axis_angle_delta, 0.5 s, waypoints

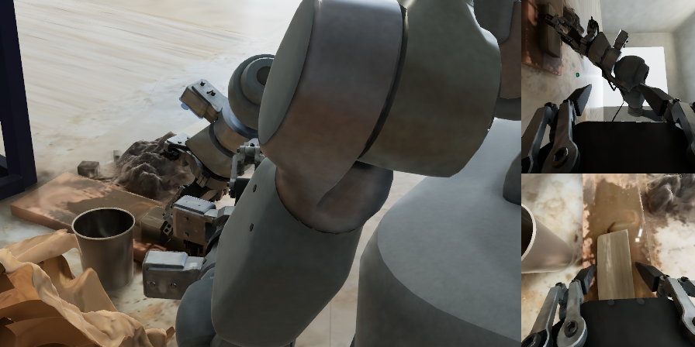R 417 35 30, 50 2 -86, 4 -100 0, 75. L 211 130 226, 50 -87 1, 0 1 100, 82. Camera -318 885 697, 51 -73 -46, -82 -57 0

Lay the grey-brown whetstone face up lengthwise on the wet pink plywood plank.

right position: -4.0 -0.2 6.9; rotation: -0.79 -0.45 -0.42 0.1; gripper: 7.6
left position: 0.0 0.0 0.0; rotation: 0.76 0.59 -0.28 0.1; gripper: 8.2
